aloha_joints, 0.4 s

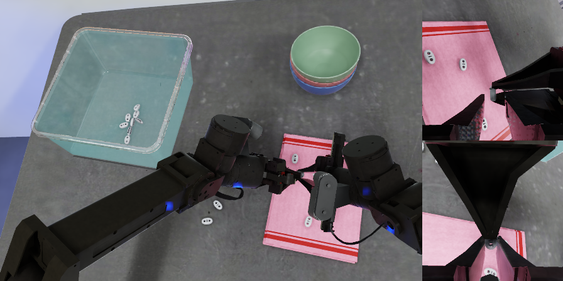R joints 33 85 46 -1 -16 -53, 317 -49 110, 45 63 -63, 87 -14 48, 11. L joints -36 97 63 -11 28 -25, 313 -25 120, 22 -75 -62, -46 -64 62, 19. Camera 2 -7 844, 47 17 -87, 7 -99 -15
[-0.625, 1.687, 1.106, -0.188, 0.486, -0.440, 0.22, 0.572, 1.489, 0.804, -0.021, -0.275, -0.932, 0.12]

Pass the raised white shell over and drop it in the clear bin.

[-0.623, 1.699, 1.104, -0.173, 0.494, -0.457, 0.00, 0.572, 1.482, 0.799, -0.010, -0.278, -0.930, 0.00]
